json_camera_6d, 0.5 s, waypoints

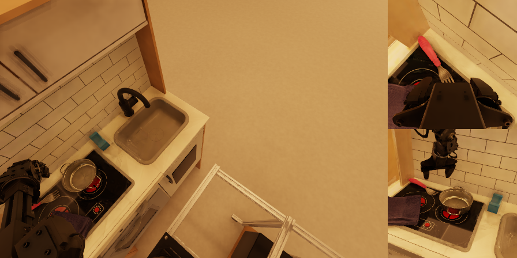R -405 152 471, -46 43 77, -5 -88 46, 56. Camera 567, 0 -47 -88
{"arm": {"position": [-0.405, 0.152, 0.471], "rotation": [-0.884, -0.181, -0.430, -0.045, -0.884, 0.465], "gripper": 0.056}}

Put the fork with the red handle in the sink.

{"arm": {"position": [-0.457, 0.205, 0.479], "rotation": [-0.837, -0.057, -0.545, -0.236, -0.860, 0.452], "gripper": 0.056}}
